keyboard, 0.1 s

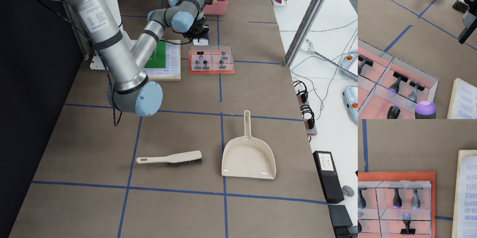R 86 801 1043, 6 96 26, -100 7 -1, 38. L 102 852 1174, -1 73 -68, -88 -33 -34, 14. Camera 1000, 1 82 57, 100 -1 0

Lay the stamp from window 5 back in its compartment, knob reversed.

R> d1 f1 s3 k2 L> d11 f4 s3 i3 q7 j6 x14
